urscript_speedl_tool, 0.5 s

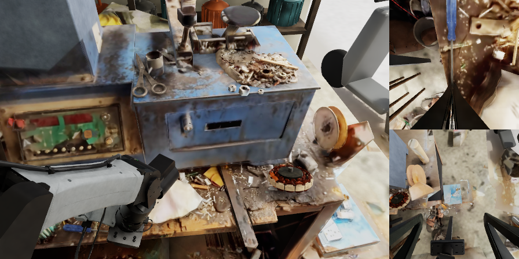R 568 328 412, -6 88 48, 99 0 12, 98. L -161 619 267, -35 93 8, 10 -5 99, 3. Camera 634, 1 72 69, 100 -1 0

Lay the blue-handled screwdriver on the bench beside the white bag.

speedl(in_tool([0.000, 0.000, 0.000, 0.00, 0.00, 0.00]), a=5) # right
rq_move(0) # right
speedl(in_tool([0.000, 0.002, -0.003, -0.02, 0.00, -0.01]), a=5) # left
rq_move(194) # left
